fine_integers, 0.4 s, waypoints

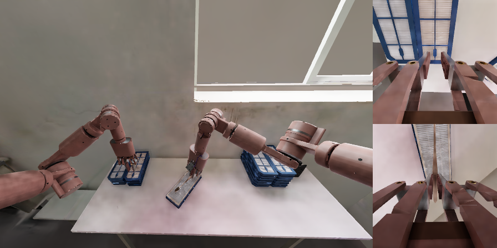R 466 -20 83, 14 13 -98, 70 69 19, 8. L 486 298 105, 0 0 -100, 2 -100 0, 21. Base. Camera 54 0 645, 85 2 -53, 1 -100 -2
46601,-1989,8302,11770,28190,2656,805,48564,29768,10480,-31397,-379,6,2140,0,0,0

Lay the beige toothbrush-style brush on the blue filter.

46856,-497,8341,9162,29081,2751,0,48571,29779,10489,-31396,-378,-1,2184,-7,5,1
